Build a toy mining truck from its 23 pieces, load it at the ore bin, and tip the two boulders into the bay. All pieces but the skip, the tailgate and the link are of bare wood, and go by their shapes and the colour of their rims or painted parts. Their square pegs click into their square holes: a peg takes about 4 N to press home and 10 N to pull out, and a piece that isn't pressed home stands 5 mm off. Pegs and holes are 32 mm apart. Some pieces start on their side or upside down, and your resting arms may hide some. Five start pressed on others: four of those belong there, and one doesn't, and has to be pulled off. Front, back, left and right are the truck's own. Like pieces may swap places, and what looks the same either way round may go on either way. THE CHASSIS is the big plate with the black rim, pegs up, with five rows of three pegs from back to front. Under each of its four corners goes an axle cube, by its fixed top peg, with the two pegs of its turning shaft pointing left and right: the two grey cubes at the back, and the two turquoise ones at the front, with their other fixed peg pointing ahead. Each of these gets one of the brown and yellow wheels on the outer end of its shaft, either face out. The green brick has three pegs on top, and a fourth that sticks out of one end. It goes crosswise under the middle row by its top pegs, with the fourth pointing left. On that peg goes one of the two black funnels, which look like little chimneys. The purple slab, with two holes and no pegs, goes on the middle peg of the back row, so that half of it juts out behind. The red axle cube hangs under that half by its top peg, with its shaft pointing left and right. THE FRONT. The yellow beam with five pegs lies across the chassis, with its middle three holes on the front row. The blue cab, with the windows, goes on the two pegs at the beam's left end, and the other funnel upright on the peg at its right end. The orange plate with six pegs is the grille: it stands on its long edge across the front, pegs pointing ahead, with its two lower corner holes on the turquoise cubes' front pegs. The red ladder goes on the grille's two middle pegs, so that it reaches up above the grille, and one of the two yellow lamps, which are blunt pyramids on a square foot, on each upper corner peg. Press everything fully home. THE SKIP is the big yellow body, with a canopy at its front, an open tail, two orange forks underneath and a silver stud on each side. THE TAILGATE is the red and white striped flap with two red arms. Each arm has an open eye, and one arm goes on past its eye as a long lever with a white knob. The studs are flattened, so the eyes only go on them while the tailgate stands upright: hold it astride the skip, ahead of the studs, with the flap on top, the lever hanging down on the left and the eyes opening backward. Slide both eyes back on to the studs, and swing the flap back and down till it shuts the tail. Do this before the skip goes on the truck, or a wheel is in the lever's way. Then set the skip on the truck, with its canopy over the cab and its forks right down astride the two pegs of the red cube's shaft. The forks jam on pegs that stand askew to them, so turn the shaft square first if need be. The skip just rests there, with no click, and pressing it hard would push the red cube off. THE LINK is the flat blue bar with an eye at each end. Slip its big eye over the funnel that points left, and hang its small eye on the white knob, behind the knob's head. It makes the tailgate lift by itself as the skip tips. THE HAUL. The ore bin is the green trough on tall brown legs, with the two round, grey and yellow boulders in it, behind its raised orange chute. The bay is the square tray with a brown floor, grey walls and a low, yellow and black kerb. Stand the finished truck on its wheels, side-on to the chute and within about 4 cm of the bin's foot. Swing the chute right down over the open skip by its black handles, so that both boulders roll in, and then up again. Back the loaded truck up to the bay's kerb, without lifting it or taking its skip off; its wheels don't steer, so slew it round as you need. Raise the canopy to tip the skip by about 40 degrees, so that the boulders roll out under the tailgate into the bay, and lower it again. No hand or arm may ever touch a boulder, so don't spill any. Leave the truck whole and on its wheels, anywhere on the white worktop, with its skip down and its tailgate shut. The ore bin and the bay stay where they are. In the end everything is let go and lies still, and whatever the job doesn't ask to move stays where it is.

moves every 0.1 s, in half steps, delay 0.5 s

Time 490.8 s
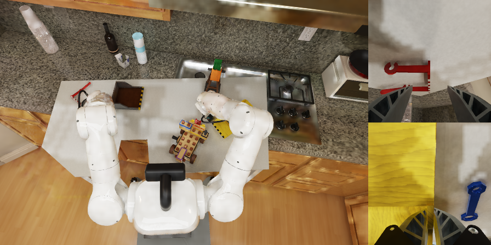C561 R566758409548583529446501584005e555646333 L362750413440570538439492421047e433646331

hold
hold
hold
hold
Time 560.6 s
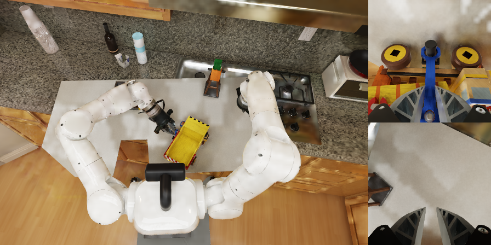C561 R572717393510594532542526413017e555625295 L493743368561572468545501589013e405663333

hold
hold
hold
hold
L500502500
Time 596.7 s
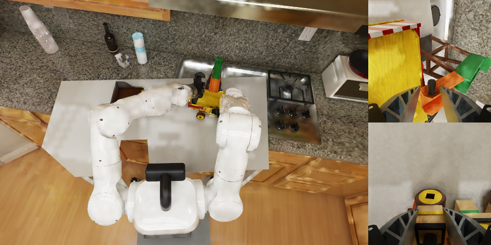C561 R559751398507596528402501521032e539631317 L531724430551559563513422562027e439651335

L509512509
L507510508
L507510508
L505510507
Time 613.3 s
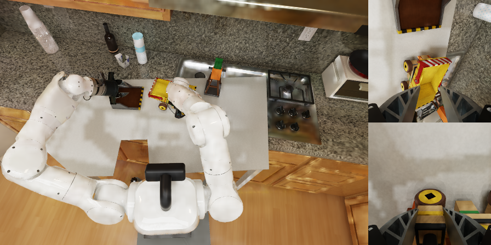C561 R501751411508596528403501525032e519640326 L431708411551569551493444583027e384651296

R465502512497490501490 L496498500
R469500509499492502490
R477500506500492500490
R477502506500492500490e508512515
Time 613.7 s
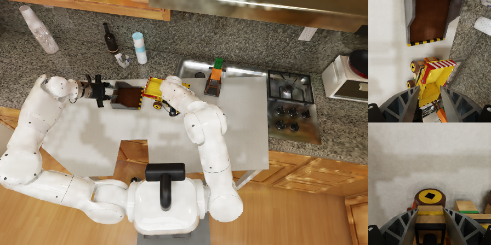C561 R494751414507596528402501521032e518643329 L419709407552570549490448585027e381654293

R477502506499492502490e512514517
R483502503
R486500502497496501490
R485500504498494499490
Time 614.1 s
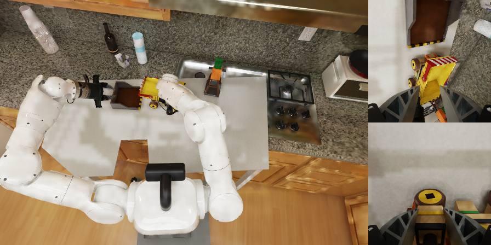C561 R489751416506596528401501517032e518645331 L417709407552570550489448585027e381654293

R482502505
R483502503500494500490e510510512
R491500500e515506510
R496502498
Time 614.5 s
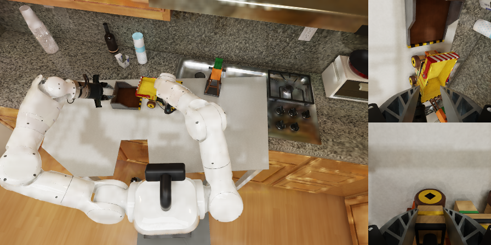C561 R486751418504596528401501513032e519647334 L417709407552570550489448585027e381654292

hold
R497502496
hold
hold
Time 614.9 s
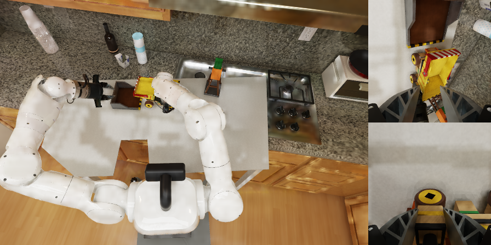C561 R483751419504596529401501510032e518649335 L417708407552570550489448585027e381654292

hold
hold
hold
hold
hold
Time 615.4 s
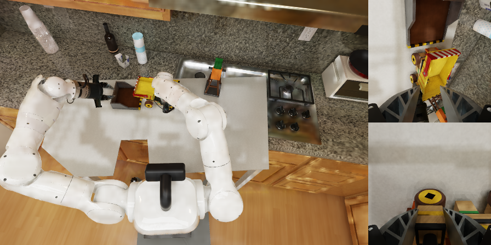C561 R483751419504596529401501510032e519650335 L417708407552570550489448585027e381654292

hold
hold
hold
hold
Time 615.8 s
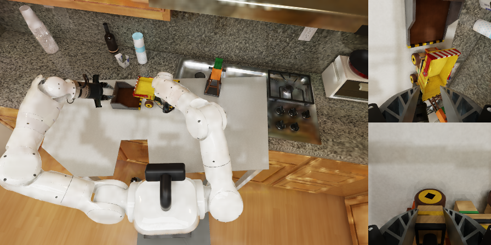C561 R483751419504596529400501510032e519650335 L417708407552570550489448585027e381654292

hold
hold
hold
hold
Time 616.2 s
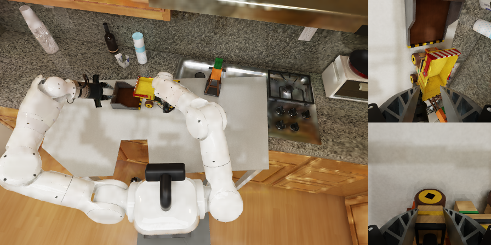C561 R483751419504596529400501510032e519650335 L417708407552570550489448585027e381654292

hold
hold
hold
hold
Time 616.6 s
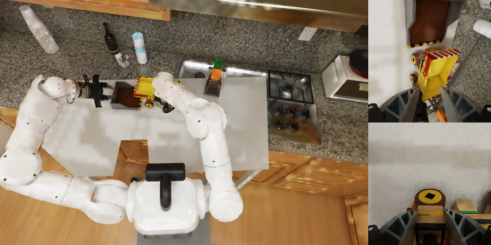C561 R483751419504596529400501510032e519650335 L417708407552570550489448585027e381654292

hold
hold
hold
hold
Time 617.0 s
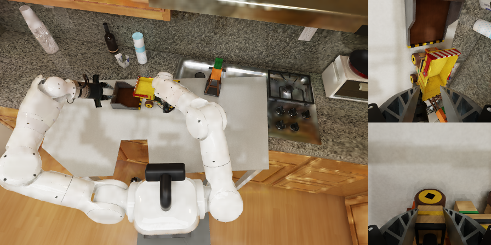C561 R483751419504596529400501510032e519650335 L417708407552570550489448585027e381654292

hold
hold
hold
hold
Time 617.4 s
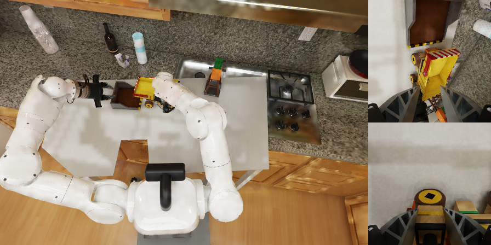C561 R483751419504596529400501510032e519650335 L417708407552570550489448585027e381654292

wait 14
R494500504500498500490
R488500505500496500490
R482500509500494500490
R483500512500494500490
R490500511
R494500513502498501490e510510512
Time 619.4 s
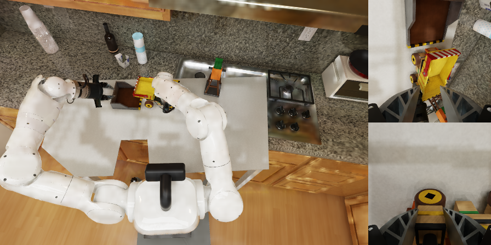C561 R483751419504596528400501509032e519650336 L417708407552570550489448585027e381654292

R493500514503496499490e512512512
R492500512
R496500513502498501490
R496500513
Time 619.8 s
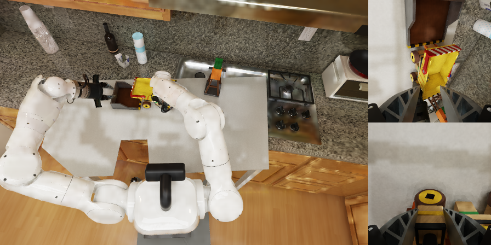C561 R479751419502596527400501505032e518651336 L417708407552570550489448585027e381654292

R498500513
R501500512
R502500510
R502500510
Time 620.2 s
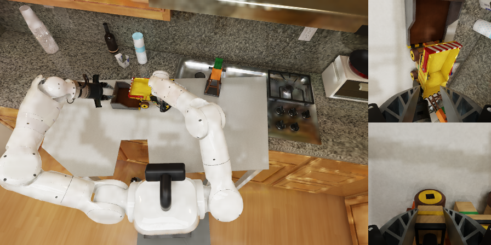C561 R477751420501596528400501502032e519653338 L417708407552570550489448585027e381654292

R502500510
R502500510
R502500510
R502500510
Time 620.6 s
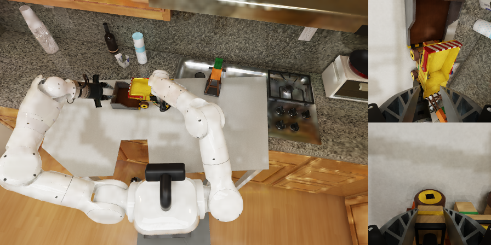C561 R476751420501596527400501501032e519654338 L417708407552570550489448585027e381654292

R502500510
R502500510
R502500510
R502500510
R502500510
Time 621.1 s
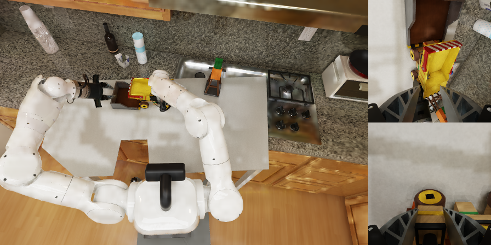C561 R476751420501596527400501501032e519654338 L417708407552570550489448585027e381654292

R502500510
R502500510
R502500510
R502500510
R502500510
R502500510
R502500510
R502500510
R502500510
R502500510
R502500510
R502500510503502499520
R502500510503502499520
R502498510502502501517
R506490514
R505492512
R503496508
R502496505
R501456489
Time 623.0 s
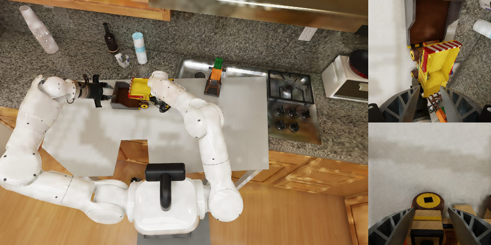C561 R476752420501596527400501500049e518654339 L417708407552570550489448585027e381654292

R501414476
R499394479507502508500
R503406486513506515500
R508438488516510521470
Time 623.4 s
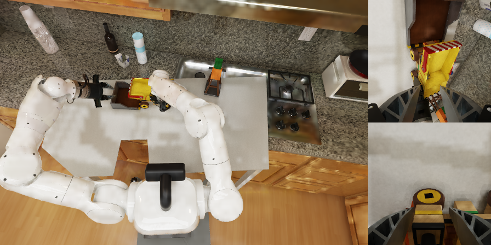C561 R476751421501596527400501501050e519653338 L417708407552570550489448585027e381654292

R509464491518510527470
R514484489516510526482
R516488490515512528500
R517492493516512530500
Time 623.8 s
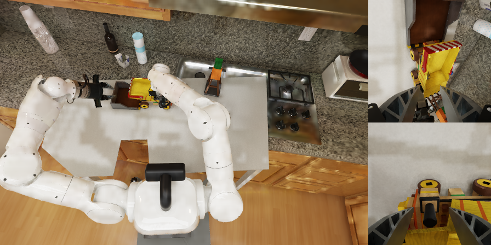C561 R477735418498595531400497503050e523645332 L417708407552570550489448585027e381654292

R517496493516510530500
R516500490514508529500
R516500490512508530500
R518500491511508532500
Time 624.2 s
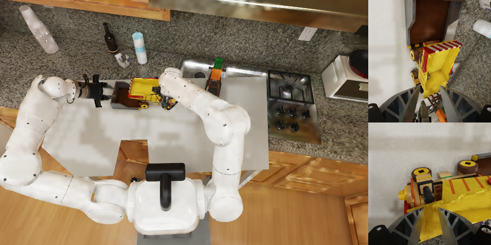C561 R478727418483588544403476510021e535636324 L417708407552570550489448585027e381654292

R517502493513508533500
R515504492511508532500
R513504491510506534500e552518499
R515506492509504536500
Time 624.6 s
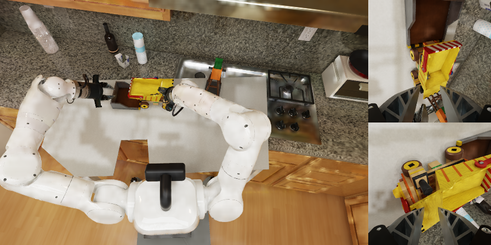C561 R481725418468576556413453513021e548633320 L417708407552570550489448585027e381654292

R518510491507504535500
R515512492507504535500
R512510493507502535500
R514514494506500537500
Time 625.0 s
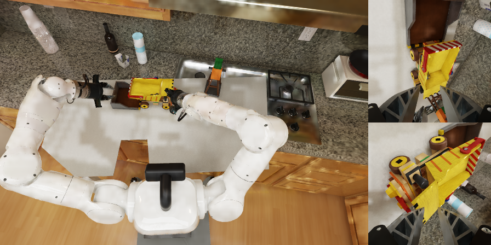C561 R484723418454560565428432512021e561636318 L417708407552570550489448585027e381654292

R516514495506500537500
R516522495505500536500
R513522495505498536500
R513526497503500526500
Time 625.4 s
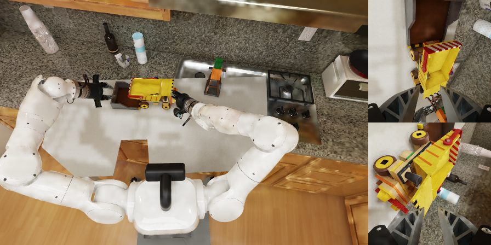C561 R487723418443541571449415508021e572644320 L417708407552570550489448585027e381654292

R509526500502500514500
R503518499502498510500
R504514502502498510500
R502514501502498510500
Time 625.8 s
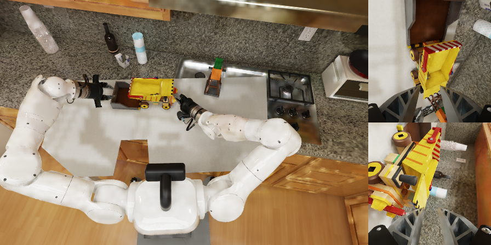C561 R490725417434520572473404503021e581655324 L417708407552570550489448585027e381654292

R502514501502500510500
R502512501501500507500
R500508500
hold
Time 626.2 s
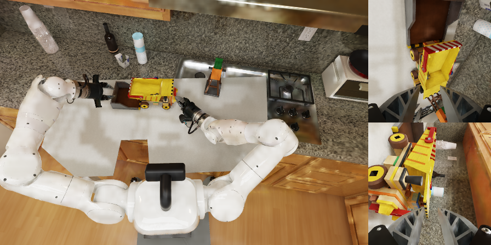C561 R492729416432512572484401501021e583664328 L417708407552570550489448585027e381654292

hold
hold
hold
hold
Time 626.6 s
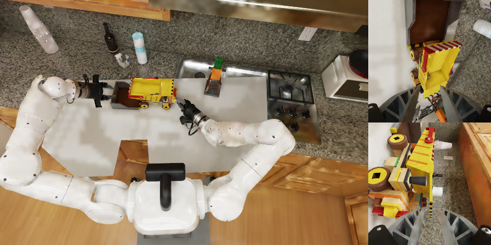C561 R492732417431508572490401500021e583668330 L417708407552570550489448585027e381654292

hold
R488502514501500503500
R479502530
R484502523
R488500521
R484504519
R486502515
R490504511
